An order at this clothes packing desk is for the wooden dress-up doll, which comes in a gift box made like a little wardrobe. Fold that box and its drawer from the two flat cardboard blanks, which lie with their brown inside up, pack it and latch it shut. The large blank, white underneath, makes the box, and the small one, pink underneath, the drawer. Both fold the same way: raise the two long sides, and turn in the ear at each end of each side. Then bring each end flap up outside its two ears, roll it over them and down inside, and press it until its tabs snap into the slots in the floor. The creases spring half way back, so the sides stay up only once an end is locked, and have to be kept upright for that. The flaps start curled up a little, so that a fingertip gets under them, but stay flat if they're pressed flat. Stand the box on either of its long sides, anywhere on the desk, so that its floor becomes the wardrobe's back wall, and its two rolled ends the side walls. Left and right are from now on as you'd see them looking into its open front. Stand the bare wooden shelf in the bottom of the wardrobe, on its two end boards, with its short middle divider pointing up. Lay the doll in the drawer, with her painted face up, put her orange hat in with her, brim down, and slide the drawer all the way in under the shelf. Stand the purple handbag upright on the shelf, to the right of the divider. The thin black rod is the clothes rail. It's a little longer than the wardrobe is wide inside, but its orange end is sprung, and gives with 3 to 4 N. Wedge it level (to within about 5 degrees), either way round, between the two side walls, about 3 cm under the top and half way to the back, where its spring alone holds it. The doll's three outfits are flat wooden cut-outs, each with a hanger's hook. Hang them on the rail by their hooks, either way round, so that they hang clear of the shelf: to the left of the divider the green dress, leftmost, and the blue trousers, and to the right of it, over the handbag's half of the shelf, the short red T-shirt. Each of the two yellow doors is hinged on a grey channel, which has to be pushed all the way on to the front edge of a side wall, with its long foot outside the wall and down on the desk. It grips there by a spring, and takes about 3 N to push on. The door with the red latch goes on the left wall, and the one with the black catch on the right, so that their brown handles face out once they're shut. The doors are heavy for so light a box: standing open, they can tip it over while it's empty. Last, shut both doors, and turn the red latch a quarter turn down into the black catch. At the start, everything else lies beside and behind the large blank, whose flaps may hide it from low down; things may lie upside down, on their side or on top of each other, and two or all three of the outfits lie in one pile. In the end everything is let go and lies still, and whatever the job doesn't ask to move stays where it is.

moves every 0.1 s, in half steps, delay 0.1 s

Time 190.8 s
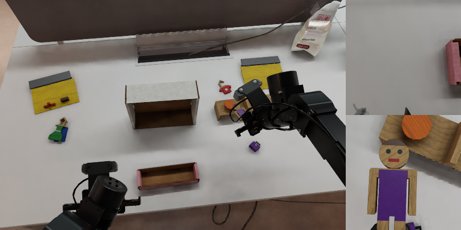C561 R551657332481591538586497551019 L455667287487585551599509511026

R449486459502466500490
R459488467500472500490
R453488466502470501490
R445492462502466501490
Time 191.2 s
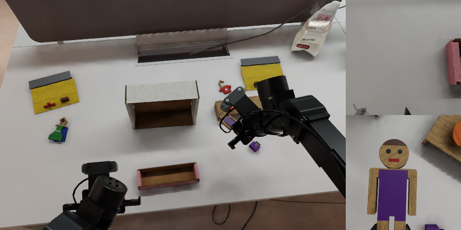C561 R543656326475591532575498566019 L455667287487585551599509511026

R453490470502472501490
R451492469503470503490
R446496464502466501490
R455494470503472503490
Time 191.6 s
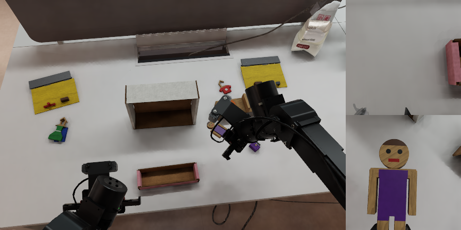C561 R535656320469591527562498578019 L455667287487585551599509511026

R449498469503470503490
R445502468503466503490
R452500473503472503490
R448506472501470504490
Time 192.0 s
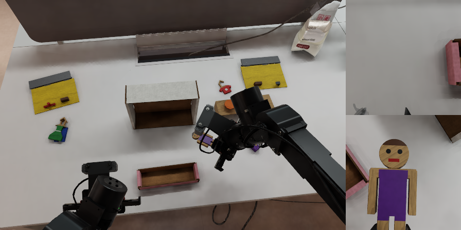C561 R526656314463591521546498589019 L455667287487585551599509511026

R443512471501466504490
R451508475501472504490
R446508474501470506490
R438512476503466505490
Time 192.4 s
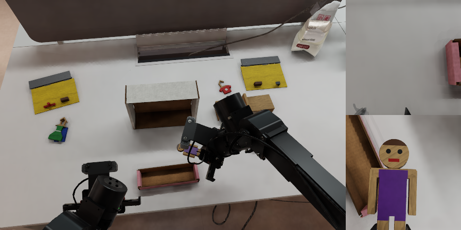C561 R517658309459590514529499596019 L455667287487585551599509511026

R450512480503472505490
R446512481503472505490
R445514487504472507490
R443520485502472508490
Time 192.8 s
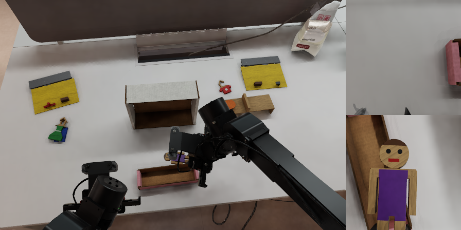C561 R508662305456590506512499599019 L455667287487585551599509511026

R451514485502476508490
R461508491504480507490
R468506496503484505490
R472504497503486505490
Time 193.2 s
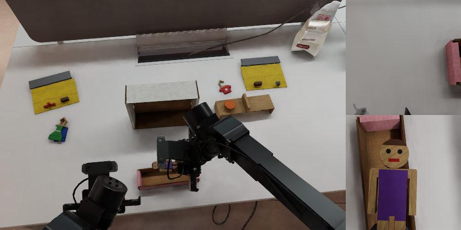C561 R501666303454589500499499600019 L455667287487585551599509511026

R476504496501490506490
R476502496501490506490
R477500498501490506490
R478500495501490504490
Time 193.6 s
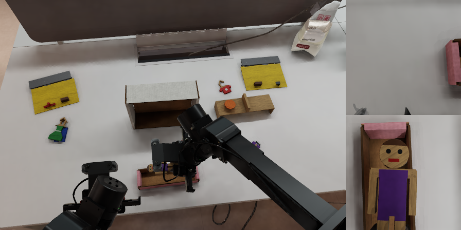C561 R498668302453588498494499600019 L455667287487585551599509511026

R480502495501492504490
R486500493501494504490
R491498496
R491496498
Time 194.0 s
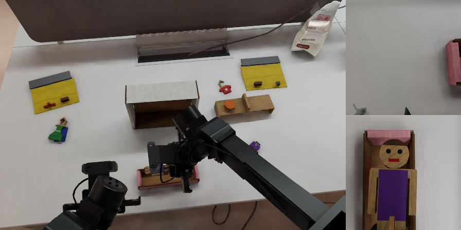C561 R495669302452588497490498599019 L455667287487585551599509511026

R493494498
R493494498
R493496498
R496496499
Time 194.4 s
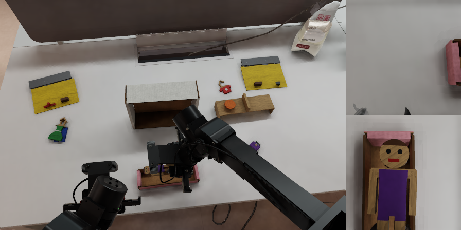C561 R495669302452588497489498599019 L455667287487585551599509511026

R496496499
hold
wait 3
R498522499500498500490
R497540497500496500490
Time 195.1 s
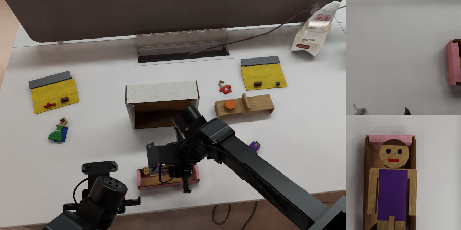C561 R494669302451587496489498599019 L455667287487585551599509511026

R497548495498494499490
R495542495
R497536497
R498530499
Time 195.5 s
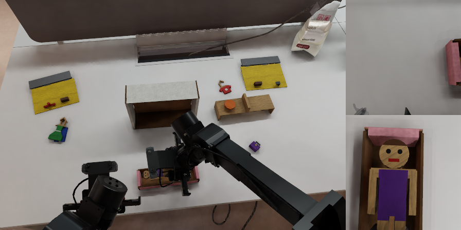C561 R494675301451587495486498599019 L455667287487585551599509511026

R500528500
R500520500
R500518500
R502520500
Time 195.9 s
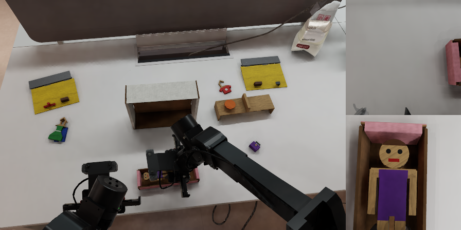C561 R493679301451587495486498599019 L455667287487585551599509511026

R501524498
R501524498
R500518500
R500512500
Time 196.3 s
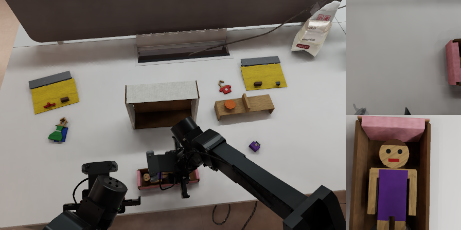C561 R493681301451587495486498599019 L455667287487585551599509511026

R502508500
R502508500
R502508500
R502506500500498500514
R502502500500498500508
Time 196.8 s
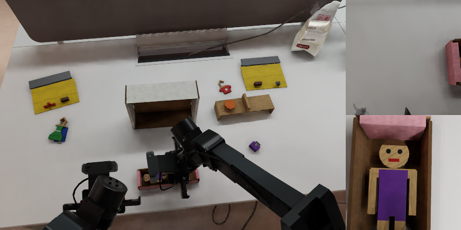C561 R493682301451587494486498599019 L455667287487585551599509511026

R502502500500500500505
hold
hold
hold
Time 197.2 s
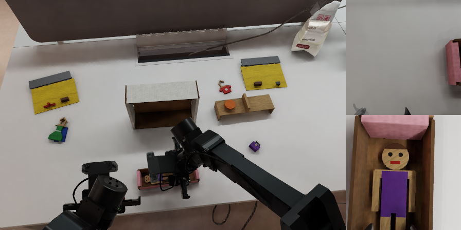C561 R494683301451587494485498599027 L455667287487585551599509511026

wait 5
R511482501
R519464503
R532442502
R536428505
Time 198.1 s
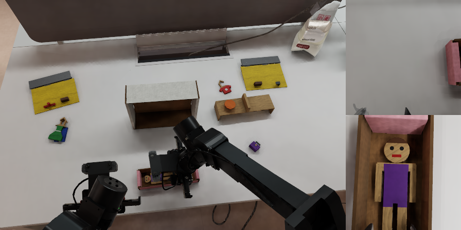C561 R496680301452587494486499599027 L455667287487585551599509511026

R544448520500506502507
R552470536499514504507
R552484545499518504505
R553484549500520506500
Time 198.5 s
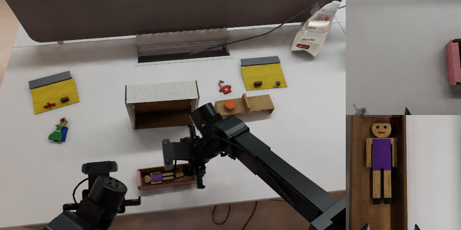C561 R503672305450587497490498600032 L455667287487585551599509511026

R549480548501520506500
R547478548502520508500
R547476550502522508512
R548476552502522508512
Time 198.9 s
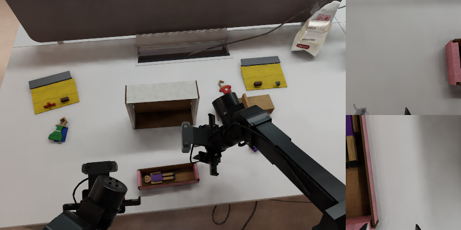C561 R514670315449586504504498600034 L455667287487585551599509511026

R546478552502520508507
R548480552502520508500
R549486550501520506500
R547488548500520506500
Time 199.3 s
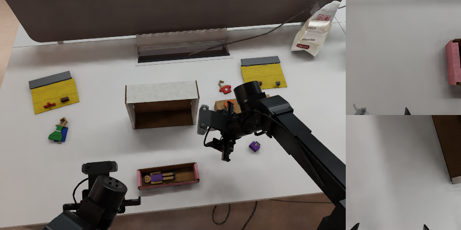C561 R524667325446583513518496598046 L455667287487585551599509511026

R547486550500520508511
R549486550500522508511
R549486548500522506506
R548486552501520506500
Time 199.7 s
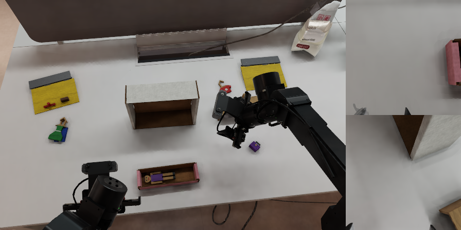C561 R536664336446581522533496594056 L455667287487585551599509511026

R547486550501520506500
R544488543500518506500
R530492528500512506500
R522494521499510504500
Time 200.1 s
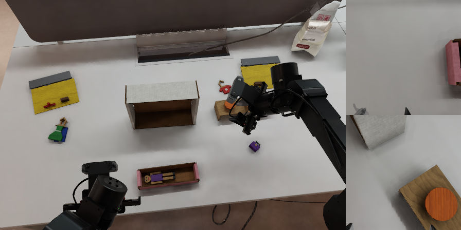C561 R546662345447579530545496589056 L455667287487585551599509511026

R518492522499510504500
R520492524499510504500
R519494518499508504500
R516496513499506504500
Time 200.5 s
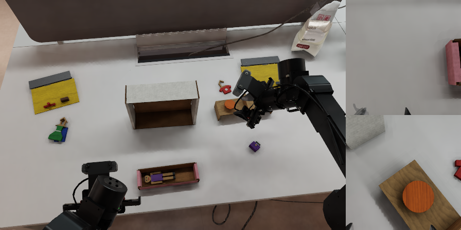C561 R550661349448578534550496587056 L455667287487585551599509511026

R511496512500506502500
R507496511
R507496513500504502500
R511496512500506502500
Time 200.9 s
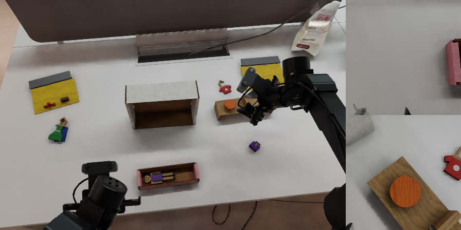C561 R552661351448578536553496585056 L455667287487585551599509511026

R511496510499506502500
R506496507
hold
hold
